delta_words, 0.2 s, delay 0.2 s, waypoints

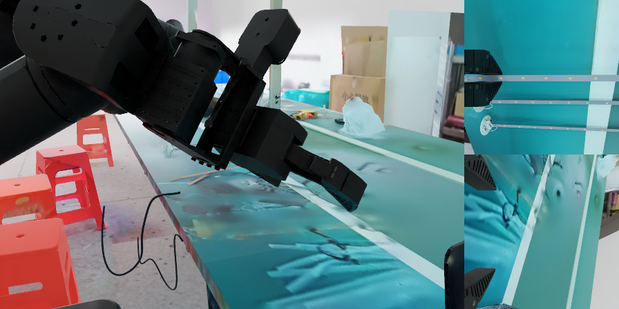R 114 186 499, 58 60 54, 67 1 -74, 108. L -185 284 1388, 2 92 -40, 34 -39 -86, 9. Camera 340, 0 26 97, 100 0 0

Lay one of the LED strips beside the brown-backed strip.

L down 13 tipaway 0 close 9
